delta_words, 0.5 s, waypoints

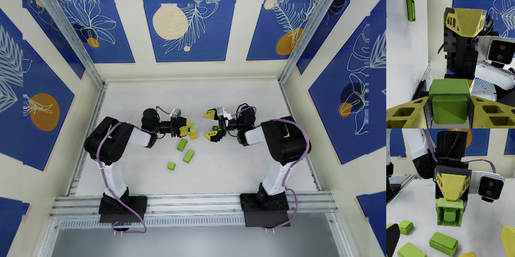R 43 686 423, -100 1 -2, -2 2 100, 91. L -19 702 421, 100 4 -1, 4 -100 9, 31. Camera 851, -1 86 51, 100 1 0

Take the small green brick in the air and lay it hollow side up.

R left 1 down 1 away 3 tipaway 1 cw 1 open 1 L left 1 up 13 away 3 tipaway 4 tipright 2 close 11
